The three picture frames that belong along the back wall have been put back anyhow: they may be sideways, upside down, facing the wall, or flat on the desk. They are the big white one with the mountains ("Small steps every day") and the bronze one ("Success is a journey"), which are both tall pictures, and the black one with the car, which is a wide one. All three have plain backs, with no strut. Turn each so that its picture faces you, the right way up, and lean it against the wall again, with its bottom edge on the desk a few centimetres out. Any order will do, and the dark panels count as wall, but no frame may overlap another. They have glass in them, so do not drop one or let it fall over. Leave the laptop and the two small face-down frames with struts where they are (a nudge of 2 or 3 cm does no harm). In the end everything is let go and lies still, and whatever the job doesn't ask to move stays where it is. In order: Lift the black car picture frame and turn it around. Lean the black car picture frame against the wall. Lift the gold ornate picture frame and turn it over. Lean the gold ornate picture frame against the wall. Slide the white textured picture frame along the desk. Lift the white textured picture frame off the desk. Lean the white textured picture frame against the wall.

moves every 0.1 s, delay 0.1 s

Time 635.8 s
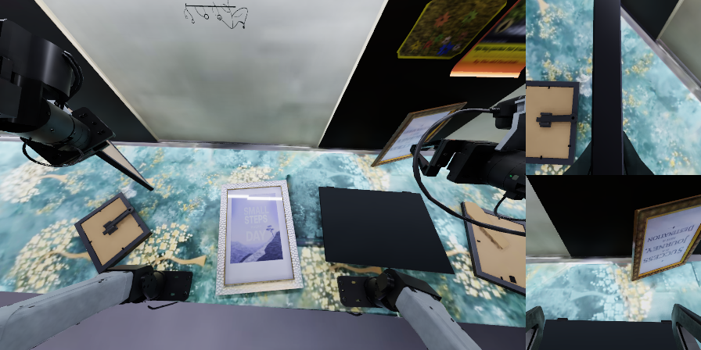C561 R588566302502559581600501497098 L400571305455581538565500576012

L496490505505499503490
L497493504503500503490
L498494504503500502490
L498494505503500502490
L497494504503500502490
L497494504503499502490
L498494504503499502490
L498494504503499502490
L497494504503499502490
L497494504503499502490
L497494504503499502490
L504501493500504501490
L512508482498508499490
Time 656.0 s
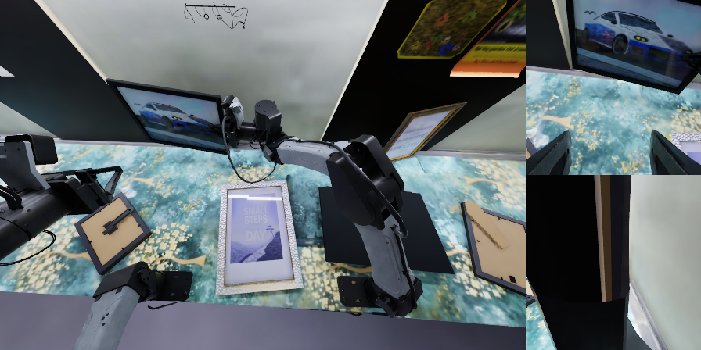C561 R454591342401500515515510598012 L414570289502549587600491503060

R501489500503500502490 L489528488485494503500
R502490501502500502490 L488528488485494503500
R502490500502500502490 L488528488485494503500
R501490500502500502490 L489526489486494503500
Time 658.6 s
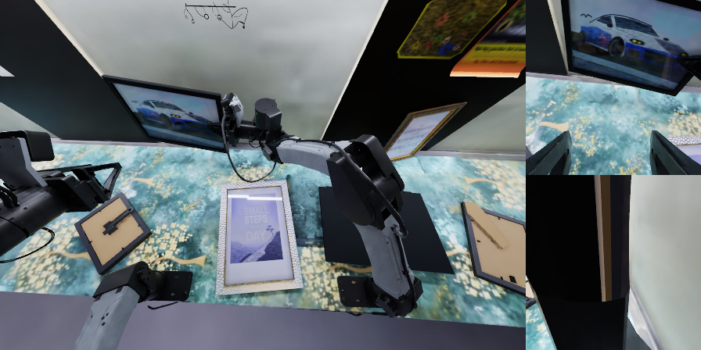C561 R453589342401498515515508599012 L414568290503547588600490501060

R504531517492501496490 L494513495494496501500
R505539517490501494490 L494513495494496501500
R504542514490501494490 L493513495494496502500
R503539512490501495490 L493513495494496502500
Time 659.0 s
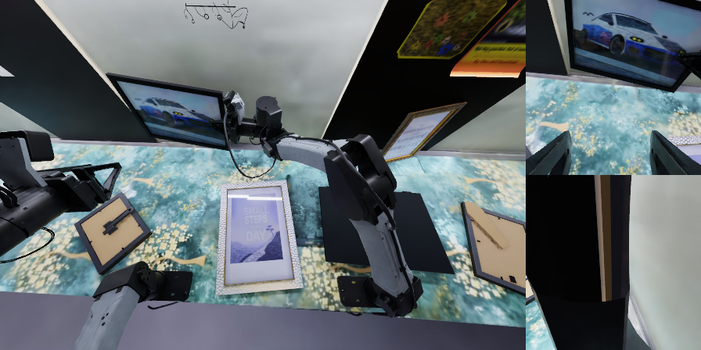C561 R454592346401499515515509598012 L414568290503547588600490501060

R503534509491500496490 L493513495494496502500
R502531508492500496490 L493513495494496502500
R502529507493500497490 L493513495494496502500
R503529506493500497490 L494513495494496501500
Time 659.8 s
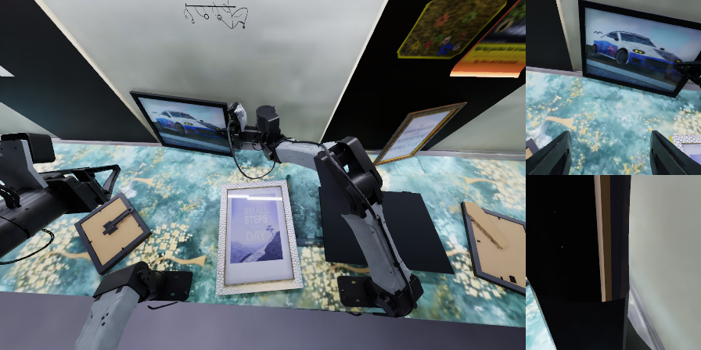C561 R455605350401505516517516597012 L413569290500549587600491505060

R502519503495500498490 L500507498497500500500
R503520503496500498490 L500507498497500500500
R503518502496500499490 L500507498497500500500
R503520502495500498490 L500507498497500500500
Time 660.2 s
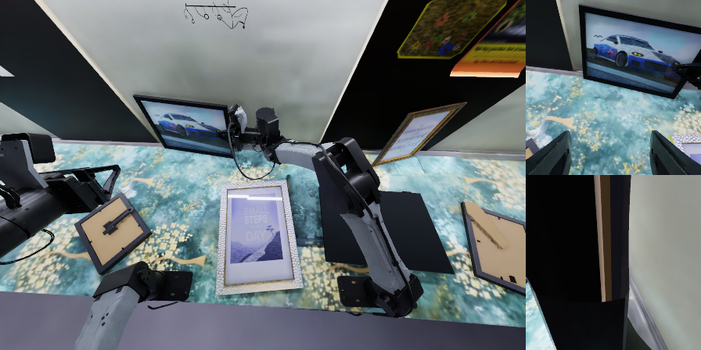C561 R455607350402506516517517597012 L413570290500549587600491505060

R503523502495500498490 L500507498497500500500
R503524502495500498490 L500507498497500500500
R503523502495500498490 L499507498497500500500
R503522502495500498490 L499507498497500500500
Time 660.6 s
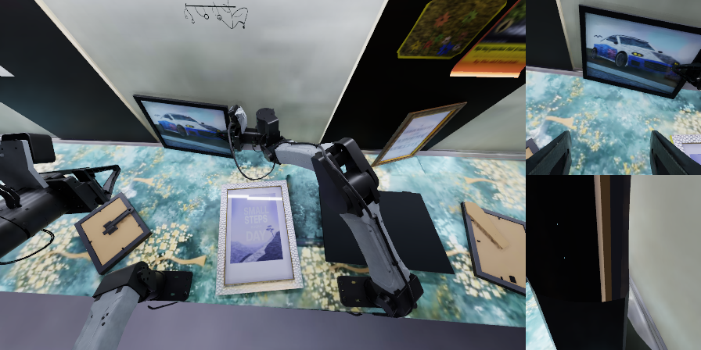C561 R455607350401505516517517597012 L413570290500549587600492505060

R503522502495500498490 L500507498
R503522502495500498490 L500506499
R503522502495500498490 L500506499
R503522501495500497490 L500506499
R503522501495500497490 L500506499
R503522501495500497490 L500506499
R503522501495500497490 L500506499
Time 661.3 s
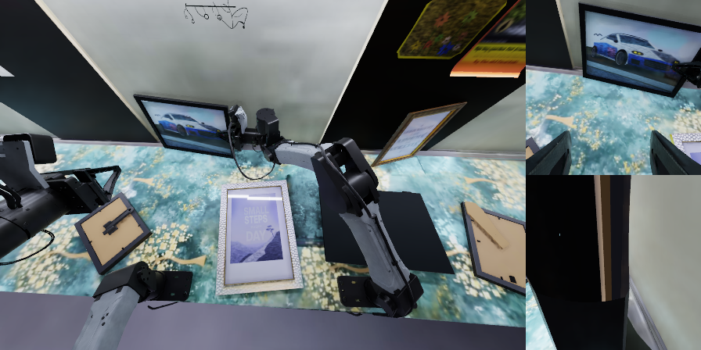C561 R455607350401505516517517597012 L413570289500550587600492505060

R503522501495500497490 L500505499
R503521501495500498490 L500504499
R503521501495500498490 L500503500
R503521501495500498490 L499503500
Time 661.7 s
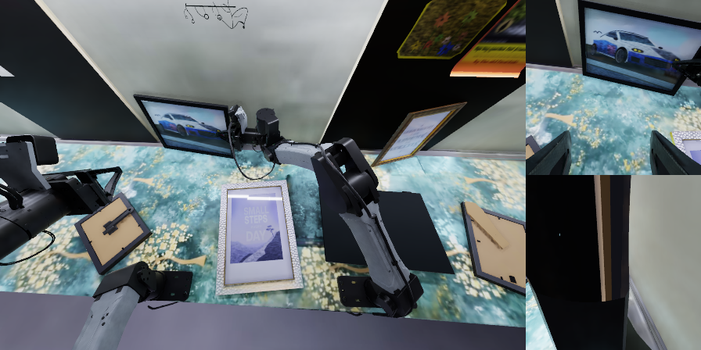C561 R455607350401505516517517597012 L413571289500551586600492504060

R503521501495500497490 L499502500
R503521501495500497490 L500502500
R503521501495500497490 L500502500
R503521501495500497490 L499502500
R503521501495500497490 L499502500
R503521501495500497490 L499502500
R503521501495500497490 L500502500
R503521501495500497490 L500502500
R500500500500500500490 L500502500
L499502500
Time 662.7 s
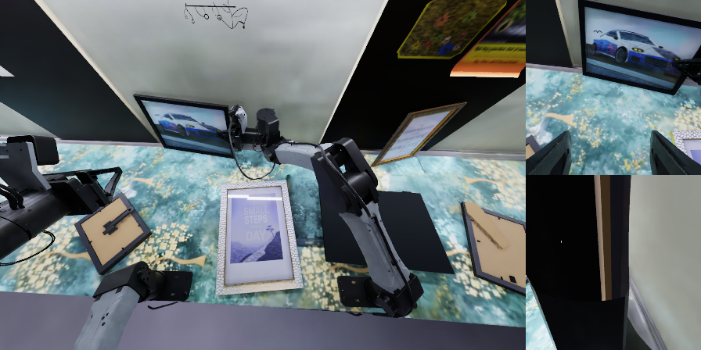C561 R455607350401505516517517597012 L413571289500551586600492504060

L500502500
L500502500
R500501500500500500514 L500502500
R500501500500500500509 L499502500
R500501500500500500507 L499502500
R501512499495500497500 L500502500
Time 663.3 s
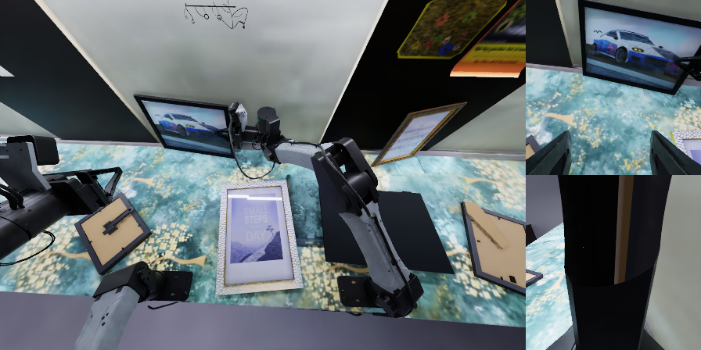C561 R455603351401500516516513598022 L413571289500551586600492504060

R501521498492500495500 L500502500
R500523498491500494500 L500502500
R500524498491500494500 L500502500
R502525500490502493500
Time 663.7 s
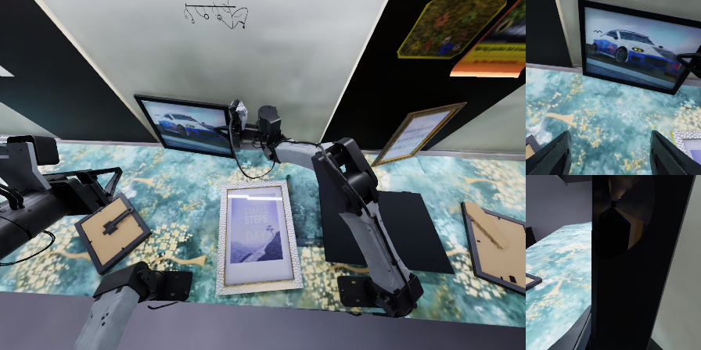C561 R455601351401498516516510598021 L413571289500551586600492504060

R505526502490504492500 L499502500
R508527504490507492500
R511527506489509491500
R513526507489511491505
R514519508490512491505
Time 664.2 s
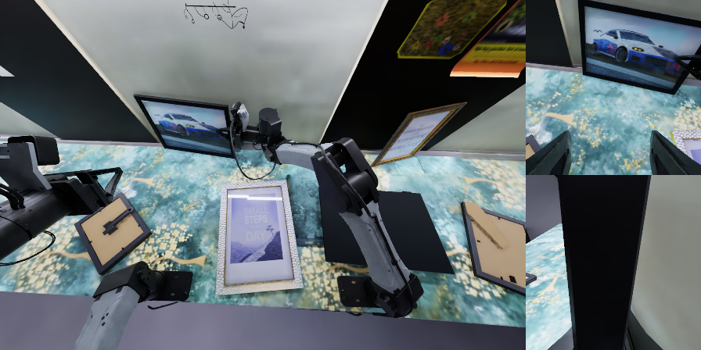C561 R456604352402500520520511597022 L413571289500551586600492504060

R515515510491513491505
R516516511491514491500
R517519512490515491500
R519521512490515491500
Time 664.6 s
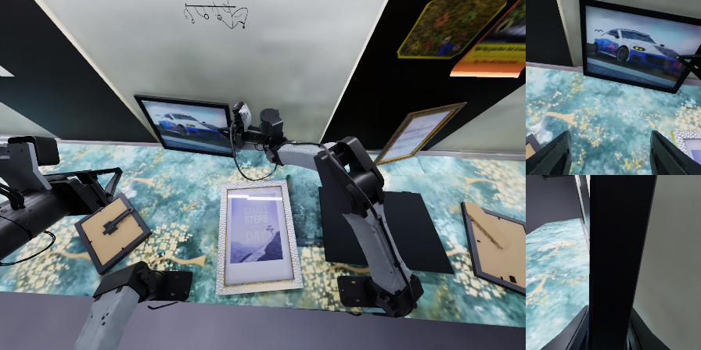C561 R458604354404501528528511595027 L413571289500551586600492505060

R518522511490514491500
R517522510490513491500
R515521504490510491512
R515520499490508492512
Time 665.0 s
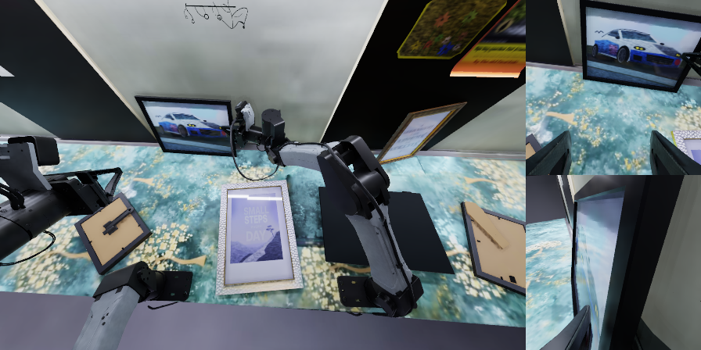C561 R461604357408503538539511592033 L413571289500551586600492505060

R518519493490505492515
R520516487490503493509
R522512484491502494508
R522509485493502495500
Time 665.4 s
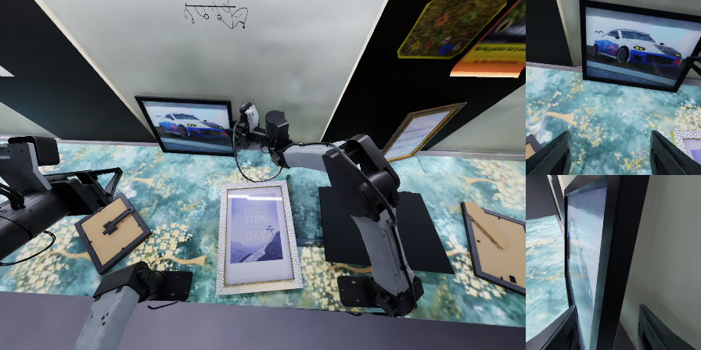C561 R466605356409506542542512590048 L413571289500551586600492505060

R519508486493501495500
R516509487493501495500
R511512488493500495500
R510514488493500495500
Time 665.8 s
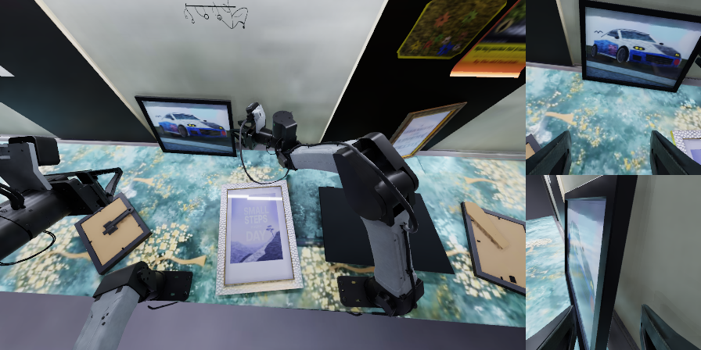C561 R471603354410506543544512589050 L413571289500551586600492505060

R510515488493500495500
R511515487492500495500
R511513487492499495500
R511512488492499495500
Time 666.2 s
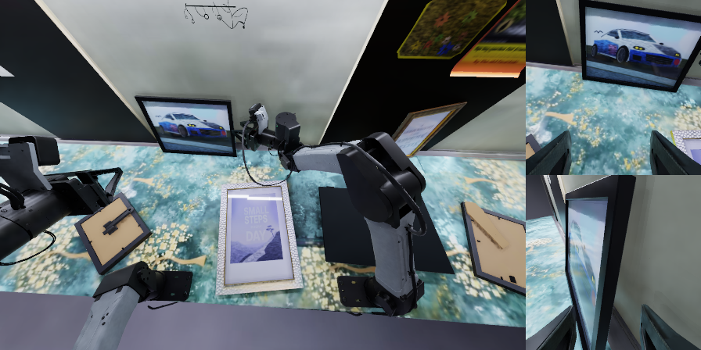C561 R473603353410506544544512589050 L413571289500551586600492505060

R508513489492499495500
R506515490492499495500
R504517490492499495500
R504518490492499495500
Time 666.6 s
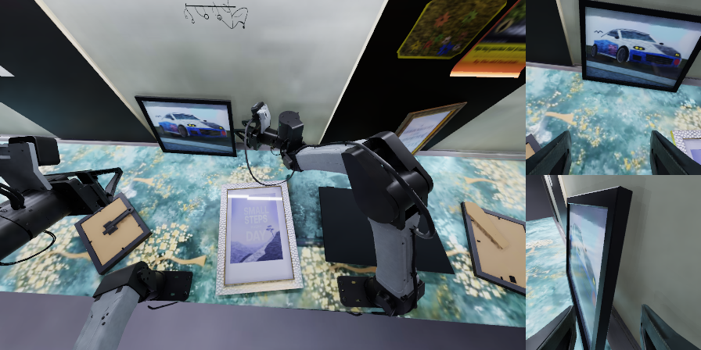C561 R474601352410505544544511589050 L413571289500551586600492505060

R504518490492500494500
R504518490491500494500
R503518491491500494500
R503518491491500495500
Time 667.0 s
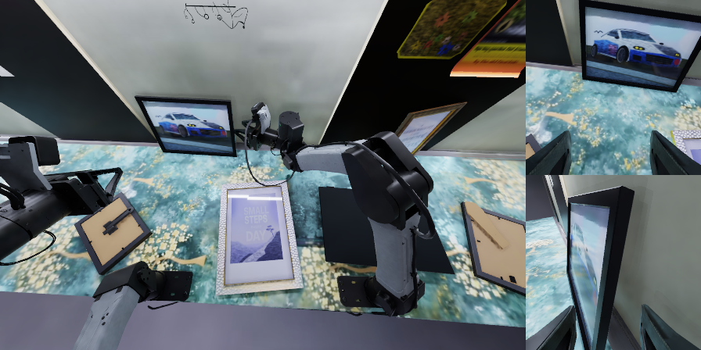C561 R474601352410505544544511589050 L413571289500551586600492505060

R503519491491500495500
R503519491491500495500
R503519491491500494500
R503519491491500494500
R503520491491500494500
R500500500500500500500
hold
R500502500
R501513498495500497500
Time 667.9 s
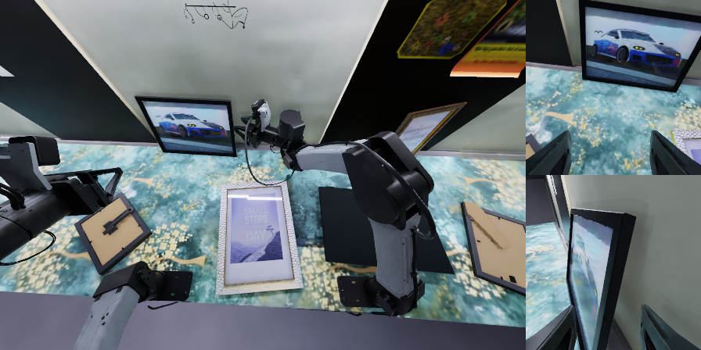C561 R474597353410500544544507590050 L413571289500551586600492505060

R501521497492500495500
R501524497491500495500
R501524497491500495500
R501524497491500495500
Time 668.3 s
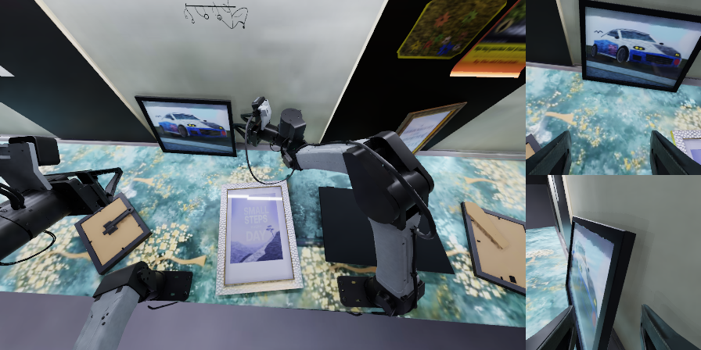C561 R474595353410497544544506590050 L413571289500551586600492505060

R501525497491500494500
R501525497490500494500
R501526497490500494500
R508523495488504493500
R515520494486508493500
R525517490482514491500
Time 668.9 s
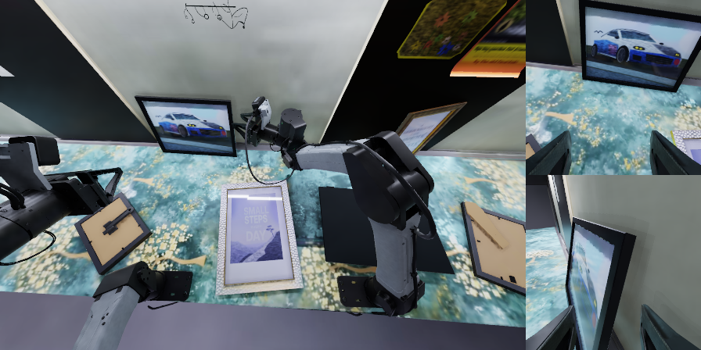C561 R475595352410497544544506590050 L413571289500551586600492505060

R534511489480519491500
R540507489479523490505
R543511490478525490505
R544520491476526490500
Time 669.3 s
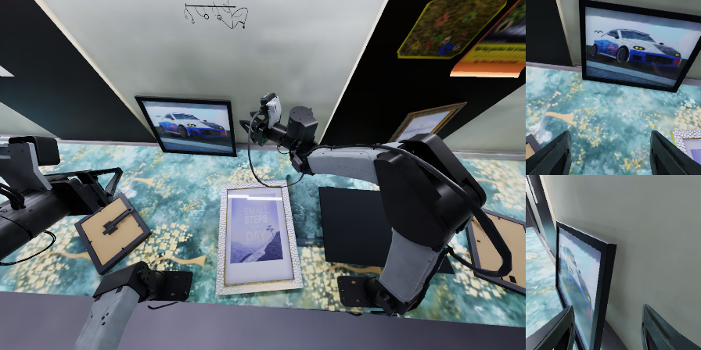C561 R484588350419502558558510581053 L413571289500551586600492505060

R546528491475526489500
R548533491474527489500
R550534489474527489500
R552533488474527490500
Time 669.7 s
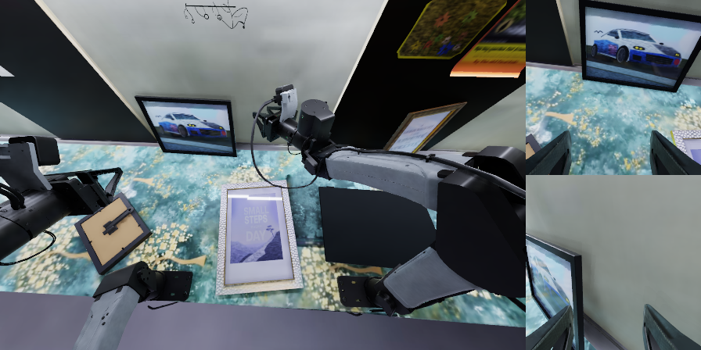C561 R496582350435511575576516563054 L413571289500551586600492505060

R553534487475527490500
R554535486475527490500
R555537484475528490500
R556538482475528490500
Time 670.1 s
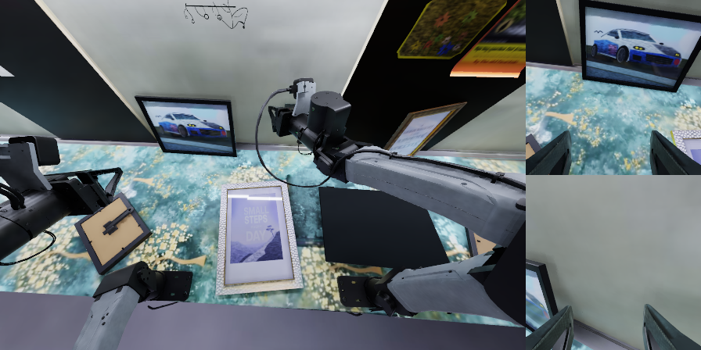C561 R508578349455520587589521541054 L413571289500551586600492505060

R557537482476528490500
R558536481477528490505
R559532481478529490505
R559527480479529491500
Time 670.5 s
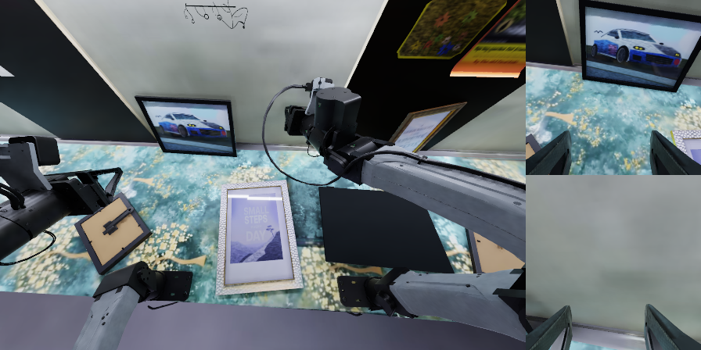C561 R521580347478532592596521516057 L413571289500551586600492505060

R559522479481529491500
R559522478482529491500
R560523476482530491500
R559523475482530491500
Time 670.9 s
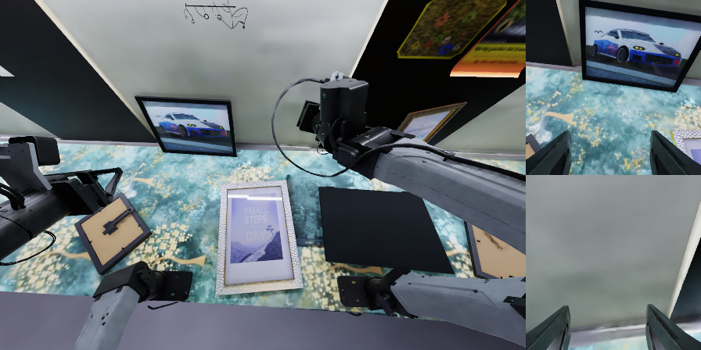C561 R535579346502540591597520489059 L413571289500551586600492505060

R559522473482530491500
R559521473482530490500
R559523472482530489500
R558526472481529489500
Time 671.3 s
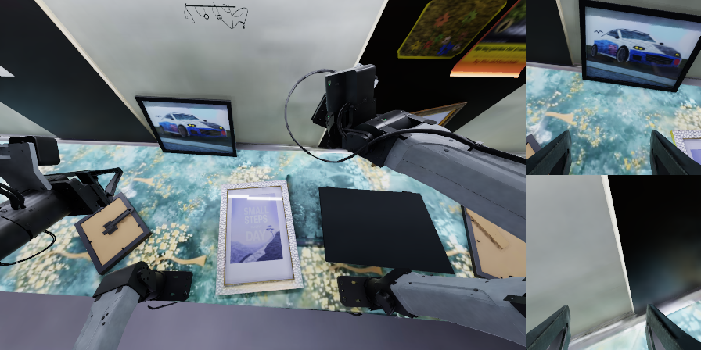C561 R548576345526545585591519462059 L413571289500551586600492505060

R557529471480529488500
R557529470480529488500
R556525469481529488500
R556523468481529488500
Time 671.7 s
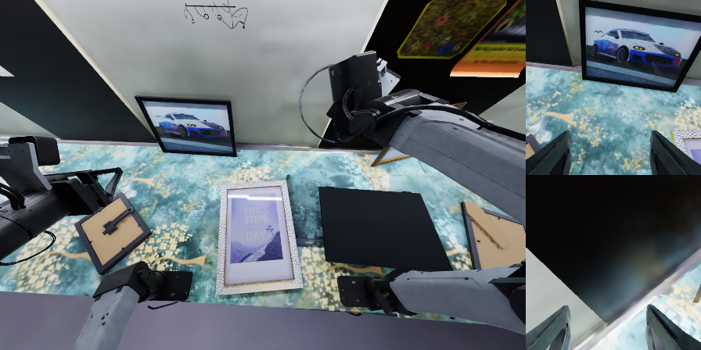C561 R562576344548550573578515439059 L413571289500551586600492505060

R554521467481528488500
R542520468482521488500
R537519466482519488500
R533517467482516489500
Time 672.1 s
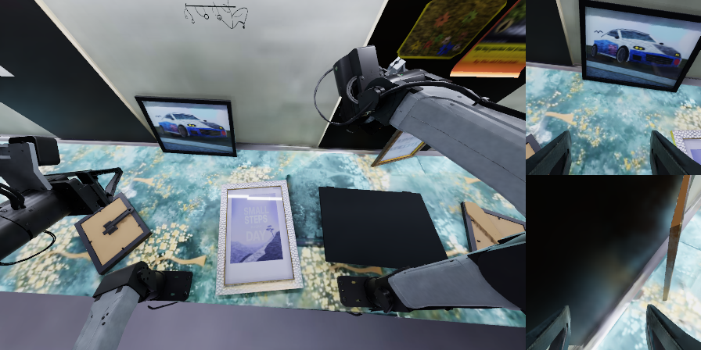C561 R574578342564552557561511422059 L413571289500551586600492505060

R533514469483516490500
R531513470483514490500
R524513471483510490500
R520513472483508490500
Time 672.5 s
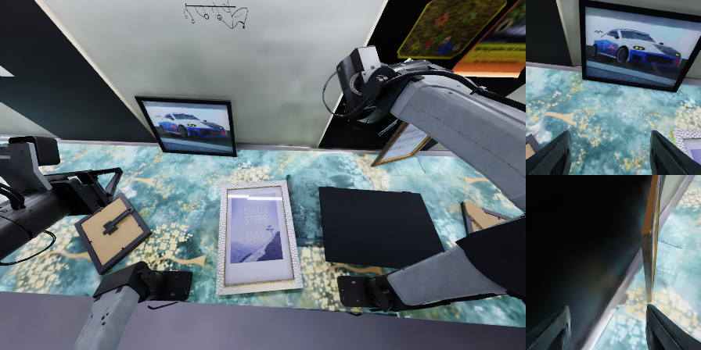C561 R581578341571553546549508413059 L413571289500551586600492505060

R519512472483508490500
R519511473483508490500
R520511474483508490500
R520511473483508490500
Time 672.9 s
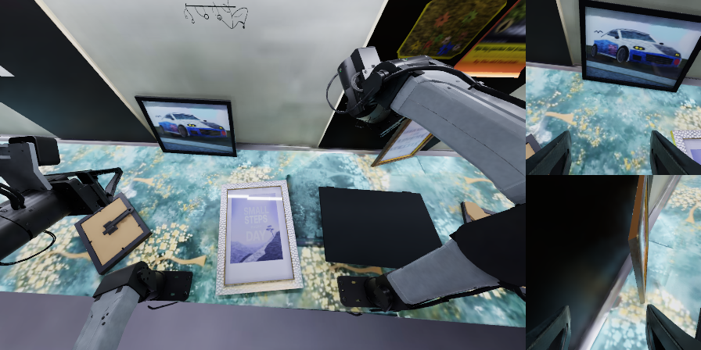C561 R583578340574553542545507411059 L413571289500551586600492505060

R518510474483507490500
R515510474484505490500
R512509475484503491500
R510509475484502491500
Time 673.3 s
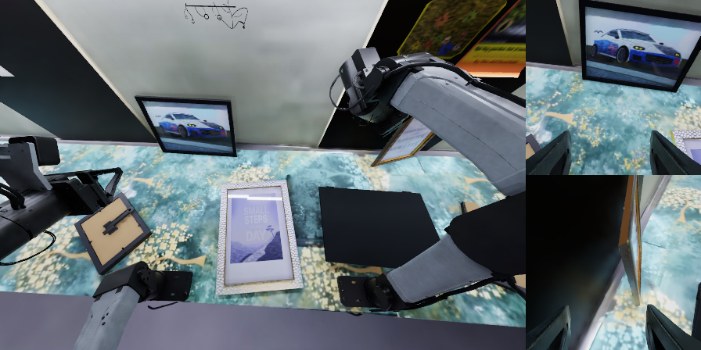C561 R586579339576553538541506409059 L413571289500551586600492505060

R510509475484502491500
R510509476484502491500
R510509476484502491500
R510509476484502491500
R510509476484502491500
R510509476484502491500
R510509476484502491500
R509509478485502492500
R507509480486501493500
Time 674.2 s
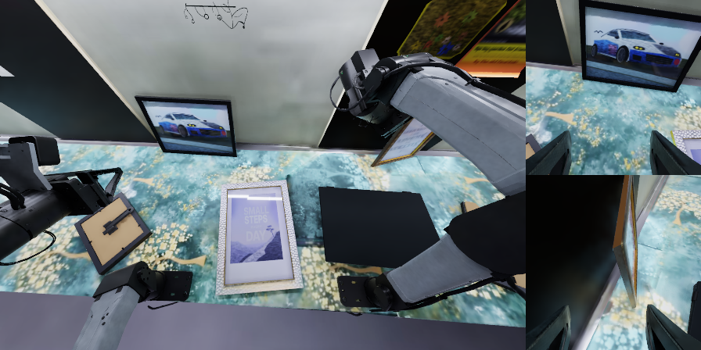C561 R587579338578552536540503408059 L413571289500551586600492505060

R505509483487500495500
R504508484488500496500
R504507485489500496500
R504507486489500496500
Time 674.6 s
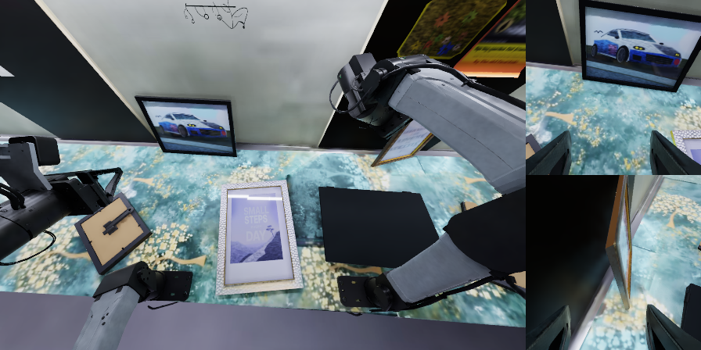C561 R587579337579551534539500408059 L413571289500551586600492505060

R503507486490500497500
R503507486490500497500
R503507486490500497500
R503507486490500497500
R503507486489500497500
R503507486489500497500
R503507486490500497500
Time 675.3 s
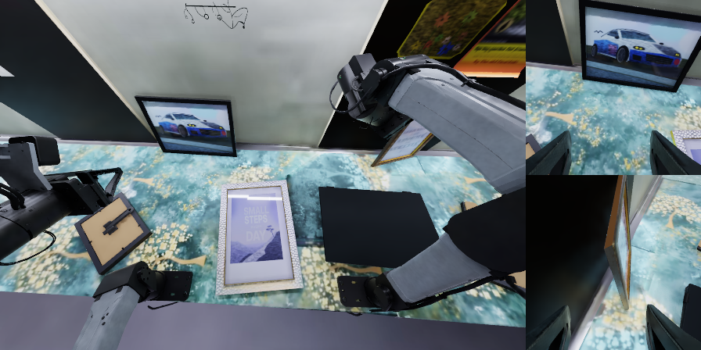C561 R588579337579551533539500408059 L413571289500551586600492505060

R503506487490500497500
R503506487490499497500
R503506487490499497500
R503506487490499497500
R503505487491500497500
R503505487491500497500
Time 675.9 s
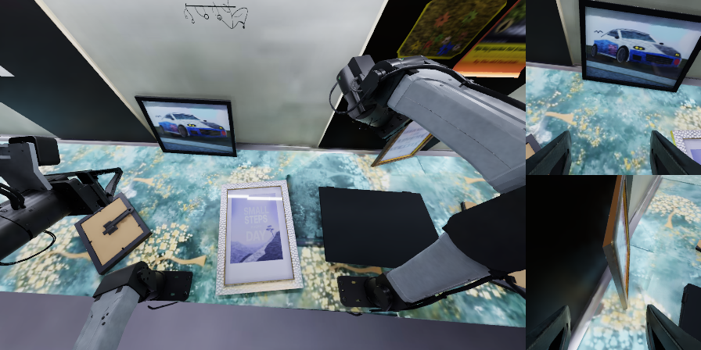C561 R588580336579551533539499408059 L413571289500551586600492505060

R503504488491500497500
R502504489492499498500
R502504490492499498500
R502504490492499498500
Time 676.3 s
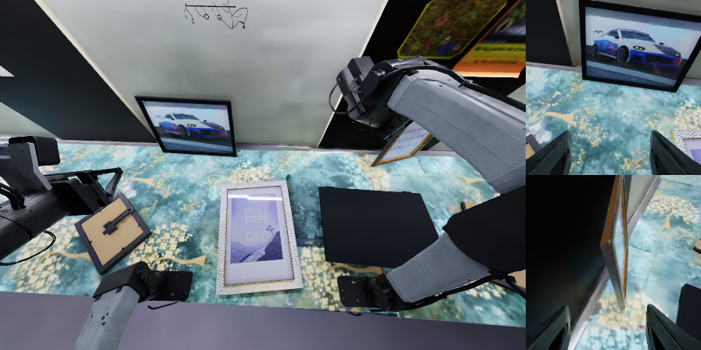C561 R588580336580551532539497408059 L413571289500551586600492505060

R502503490493500498500
R502503490493500498500
R502503490493500498500
R502503491493499498500
R502503491493499498500
R502503492494499498500
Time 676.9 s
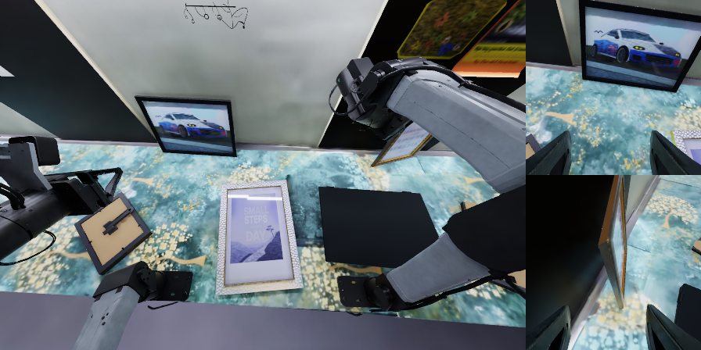C561 R588581335580551531539496408059 L413571289500551586600492505060

R502502492494500498500
R501501492494500498500
R501501493495500499500
R501501494495499499500
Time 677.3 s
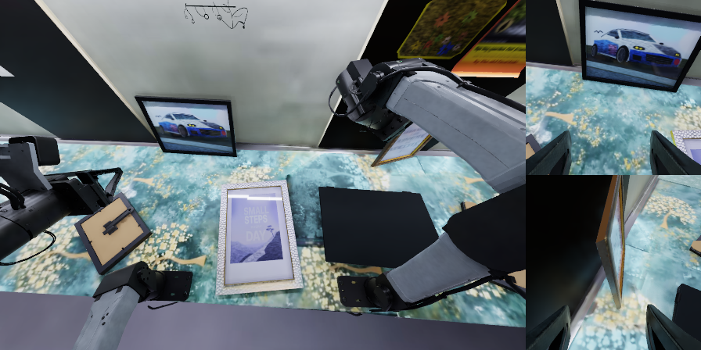C561 R588581335580551531539494408059 L413571289500551586600492505060

R501500495496499499500
R501500495496500499500
R506497497495499499500
R512494500495499499500
R520491504494499499496
